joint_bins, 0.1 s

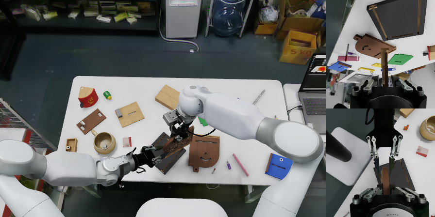R joints -126 -66 86 87 44 -12 -64, 458 -21 252, -14 21 -97, 84 54 -1, 12. L joints 136 46 -60 -118 97 20 13, 440 6 189, 47 -73 -49, 84 54 0, 30. Camera 48 -13 1338, 46 3 -89, 3 -100 -2

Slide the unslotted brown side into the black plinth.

128 128 128 128 128 128 128 0 129 129 127 129 127 128 128 84
